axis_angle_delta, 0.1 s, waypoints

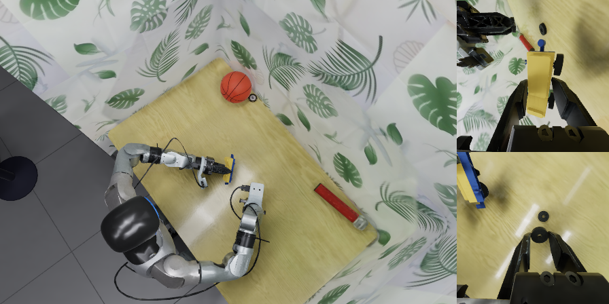R 354 -101 74, 29 33 -90, 67 -74 -6, 26. L 356 43 84, 66 -71 -25, 19 48 -86, 34. Camera 163 -205 1370, 18 23 -96, 79 -62 0

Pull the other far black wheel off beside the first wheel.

right position: 0.1 -2.4 -5.0; rotation: -0.91 0.21 -0.36 5.5; gripper: 0.0
left position: -0.8 0.6 -1.2; rotation: 0.34 0.86 0.39 15.8; gripper: 0.0
